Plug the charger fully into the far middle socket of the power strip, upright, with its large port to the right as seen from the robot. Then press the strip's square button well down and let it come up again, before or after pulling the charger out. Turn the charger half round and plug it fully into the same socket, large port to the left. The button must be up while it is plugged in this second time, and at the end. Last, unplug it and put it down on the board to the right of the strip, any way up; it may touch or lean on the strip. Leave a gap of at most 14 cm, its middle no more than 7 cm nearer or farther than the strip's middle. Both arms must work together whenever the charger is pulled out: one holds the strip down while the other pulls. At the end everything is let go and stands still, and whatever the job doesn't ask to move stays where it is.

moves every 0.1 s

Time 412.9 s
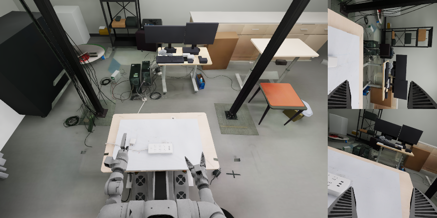C551 R560764357495536593595472516119e581723195 L437740374500530595499405530119e443756218

R495501503497498501500 L500505502499503503500
R491501506494496502500 L500510505497506507500
R486499511491494504491 L501516508496510511495e448503515
R484499513490493504491 L501516509496512513495e437498516
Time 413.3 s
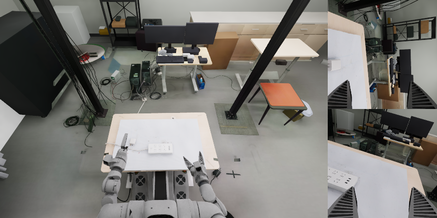C551 R555766359488546588594478525112e583734204 L436745376505535594512407534115e432757221

R484496516490493504491 L500519509494513514495
R483495517490493504500 L501519510494513514500
R483493520490492504493e530548608 L501518511495513514500e441482522
R484491522491492504495e563508604 L500519510495513514500e438474520
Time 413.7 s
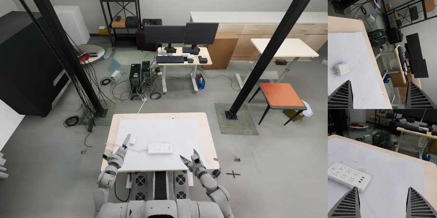C551 R547767362476557579593489536101e586755234 L437753379514544588534414538112e410752229

R487496521488492504493e577481596 L498520510495513515495
R485497521484490505500e584461594 L498520510495513515495
R486495523482489505493e585443591 L498520510495513515495e453465526
R487493525481490505495e579430586 L498519510495513515500e452457528
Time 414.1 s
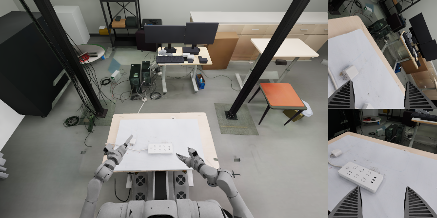C551 R538769366462566565587502549092e605747257 L436761383520554582556425535105e391742238

R491493526482491504493e565423576 L497520509494513515500
R496493528485493502495e545428562 L497520509494513514500
R493495524488493502493 L498519510495513514495e470455533
R490493523490493503495 L498518510495513515495e471447534
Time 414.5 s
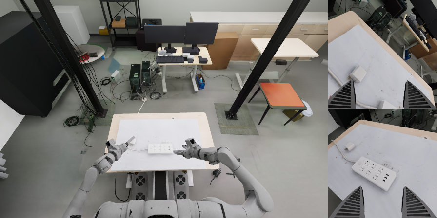C551 R531771371451577541580521556082e620725281 L436769386523565573575440529101e378726250

R490489525491493503493 L497520509494512515495
R490484528493494504495e486496555 L496519510495512515500
R484482528492493505493e475508560 L495516511496513514500e490450539
R478483524491491506500 L495514512496513514500e493448540
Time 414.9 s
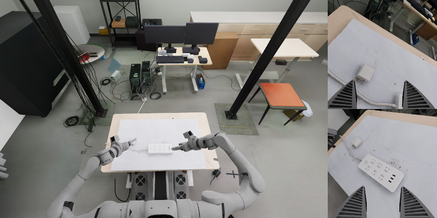C551 R526772377444580523573534559072e616721300 L436779389522575562588458519097e372710264

R479485523491491506493 L493516511495513515494
R479490520490492506495 L493510515496512515494
R482486523490493506493 L491502521498512515495e506504538
R482485524491493505500 L493497526500513514500e508520537
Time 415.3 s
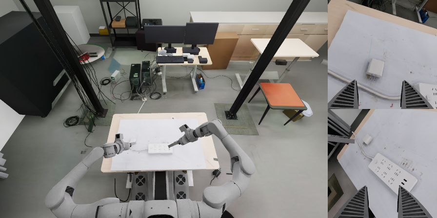C551 R519773381437578501563550559063e607715317 L434789390516585551597478506090e373702280

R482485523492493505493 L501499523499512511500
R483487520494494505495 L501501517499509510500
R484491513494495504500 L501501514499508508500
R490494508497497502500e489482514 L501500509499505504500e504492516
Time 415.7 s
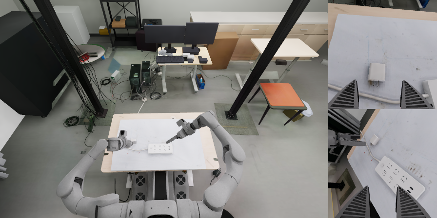C551 R514771386434574488556560558057e597708329 L434792394512588545599490493089e376707291

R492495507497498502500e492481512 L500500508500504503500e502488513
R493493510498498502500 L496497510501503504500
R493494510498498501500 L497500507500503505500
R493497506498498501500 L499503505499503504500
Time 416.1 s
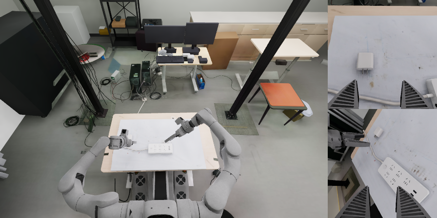C551 R511770388433572482553563556057e593703333 L433793396509589544599495489089e377705295

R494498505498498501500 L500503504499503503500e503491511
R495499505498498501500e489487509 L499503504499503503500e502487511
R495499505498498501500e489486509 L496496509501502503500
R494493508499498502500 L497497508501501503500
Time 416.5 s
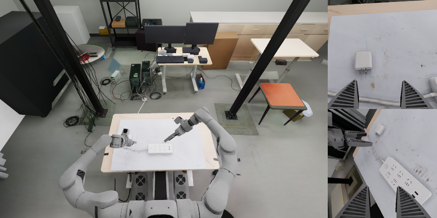C551 R510770389432570478551566555057e589700336 L433795397507590542599499485089e378703299

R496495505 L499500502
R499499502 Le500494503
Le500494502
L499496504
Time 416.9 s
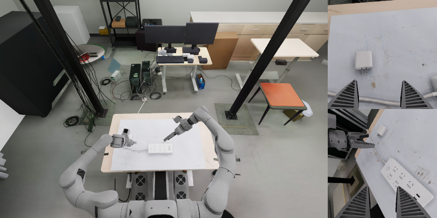C551 R509770390432569477550567555057e587699337 L433795397506591542599500485089e379702300

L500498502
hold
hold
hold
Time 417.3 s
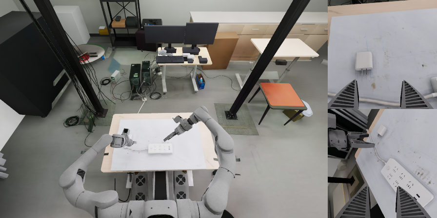C551 R509769390432569477550567555057e587699337 L433795397506591542599500485089e379702300

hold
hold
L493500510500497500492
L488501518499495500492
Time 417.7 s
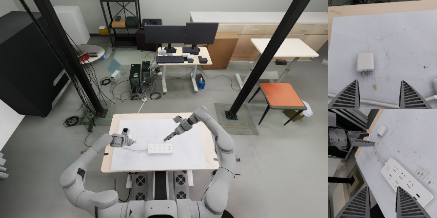C551 R509769390432570477550567555057e587699337 L431795399505591542599500487083e379702301

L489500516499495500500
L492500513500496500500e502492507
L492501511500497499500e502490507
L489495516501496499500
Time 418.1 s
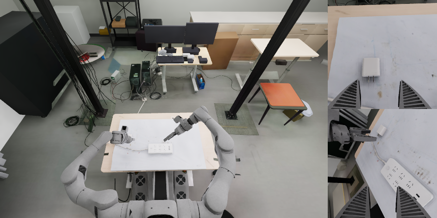C551 R509770390432570477550567555057e587699337 L428796404504591542600500492080e380700304

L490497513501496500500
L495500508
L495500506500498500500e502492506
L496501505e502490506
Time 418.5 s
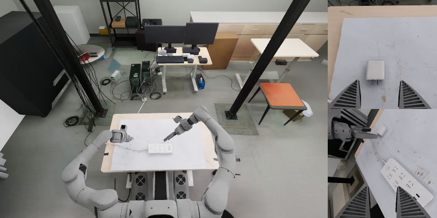C551 R509770390432570477550567555057e587699337 L426797406502591541600500495080e381699305

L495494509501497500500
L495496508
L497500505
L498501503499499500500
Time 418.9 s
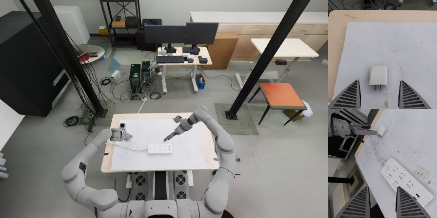C551 R509770390432570477550567555057e587699337 L424795409501591542600500497080e381697307

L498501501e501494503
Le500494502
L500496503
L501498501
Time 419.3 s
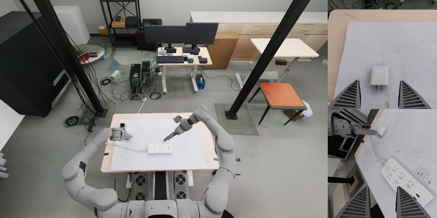C551 R509770390432570477550567555057e587699337 L424795410501591542600501498080e382696308

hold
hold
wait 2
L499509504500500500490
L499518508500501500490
